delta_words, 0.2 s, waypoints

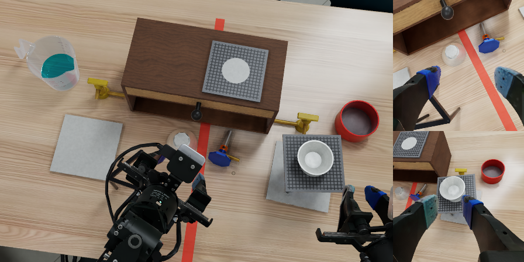R 229 653 127, -7 52 85, 98 17 -2, 25. L -24 760 189, 29 68 68, 83 18 -53, 59. Camera 899, 0 95 31, 100 0 0

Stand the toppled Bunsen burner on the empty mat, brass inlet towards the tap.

R right 11 up 2 near 4 tipaway 1 ccw 3 tipright 4 open 1 L right 11 down 15 away 3 tipnear 1 ccw 4 tipright 2 open 1
